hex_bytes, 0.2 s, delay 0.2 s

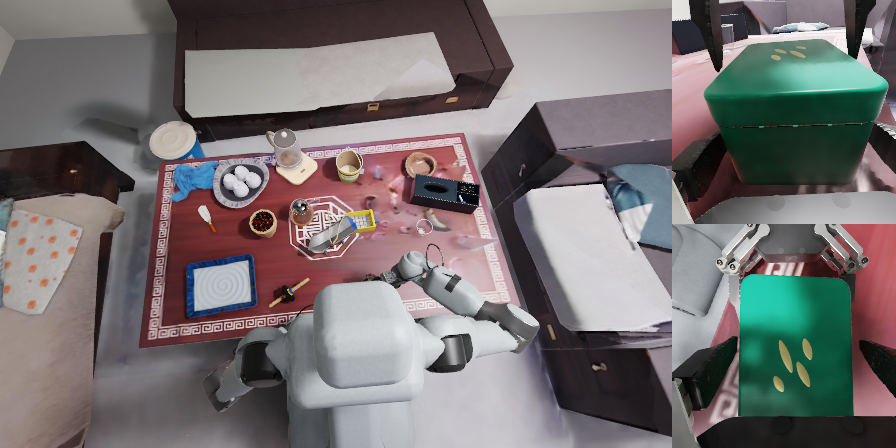R 128 1344 212, -45 87 -20, -40 0 92, 100. L 117 1390 203, 88 24 40, 41 0 -91, 100. Camera 1411, 0 93 37, 100 0 0

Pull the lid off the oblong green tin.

7F88117F67F87F88050008077FC7FD80080080000E
